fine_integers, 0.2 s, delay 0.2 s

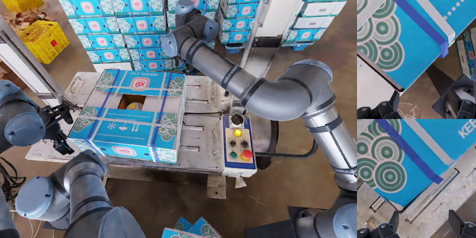R 669 71 168, 1 5 -100, 72 69 4, 81. L 202 491 157, 0 -5 -100, -74 -68 3, 78. Camera -78 1 789, 57 8 -82, 9 -100 -3
66850,7060,16774,-12325,-28761,-808,8062,20229,49064,15736,28394,-12444,339,7821

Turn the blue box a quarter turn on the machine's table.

66714,6539,17398,-12298,-28758,-745,8060,21428,50007,15965,28566,-12377,494,7760
